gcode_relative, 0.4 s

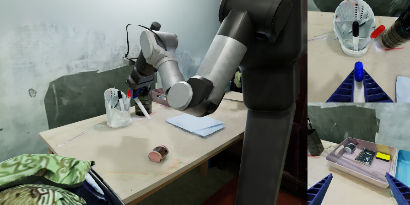R 331 -327 173, 92 23 -32, 24 -97 -3, 103. L 439 193 163, 60 -14 -79, -16 -99 6, 17. Camera -187 873 435, 58 -75 -32, -80 -60 -1

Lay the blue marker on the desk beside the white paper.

T2 G91 G1 X-30.6 Y-22.3 Z-33.6 A5.2 B15.0 C-1.8 S0.0
